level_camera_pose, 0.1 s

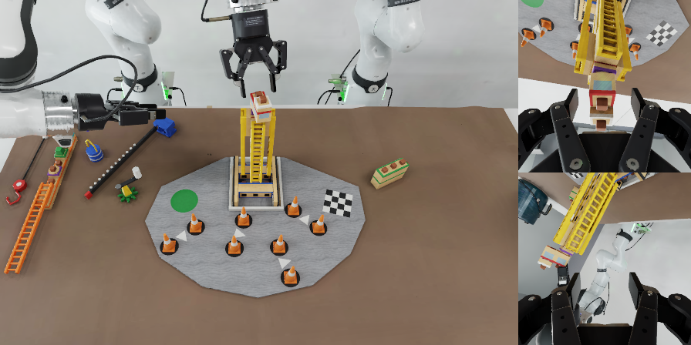R -206 586 592, 86 33 39, -51 45 73, 59. L 16 545 617, 15 86 -49, 96 0 30, 66. Camera 890, 3 81 59, 100 -3 0
R448647398586533539449545573059 L504636404515586451596500530066

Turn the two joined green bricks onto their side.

R429656396575557534436549559071 L506628411513587452594506535072
